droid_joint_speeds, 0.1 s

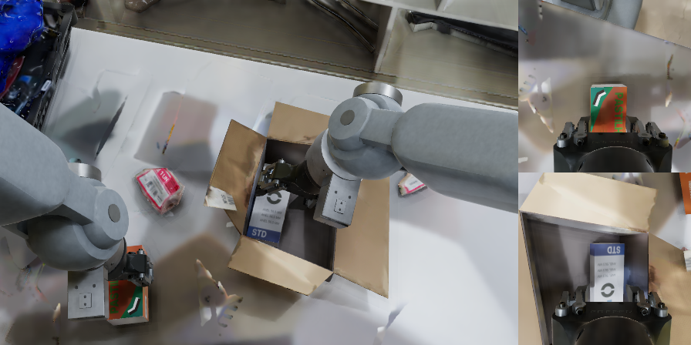R joints 25 73 -100 86 -11 18 -26, 455 27 29, 2 38 -93, 3 93 38, 55. L joints 130 63 -44 -125 0 10 25, 279 211 47, 1 0 -100, -28 96 0, 49. Camera 98 -18 990, 38 8 -92, 19 -98 0

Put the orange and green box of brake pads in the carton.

[0.03, -0.02, 0.01, 0.04, 0.01, -0.01, -0.02, 0.38, -0.24, -0.04, 0.00, -0.09, -0.05, -0.11, 0.07, 0.93]
